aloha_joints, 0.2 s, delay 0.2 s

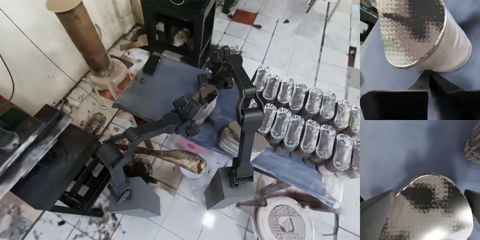R joints 1 118 105 -63 -20 1, 451 -195 137, 23 35 -91, 8 -94 -34, 86. L joints -54 103 69 -16 -21 31, 322 -76 112, 64 -27 -72, -76 -31 -57, 0. Camera -153 -2 915, 48 -3 -87, -10 -99 -2
[-0.946, 1.800, 1.197, -0.276, -0.368, 0.534, 0.00, 0.010, 2.059, 1.838, -1.099, -0.356, 0.017, 1.00]

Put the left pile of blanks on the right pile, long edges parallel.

[-0.946, 1.778, 1.215, -0.281, -0.353, 0.553, 0.00, 0.016, 2.035, 1.830, -1.122, -0.378, 0.037, 1.00]
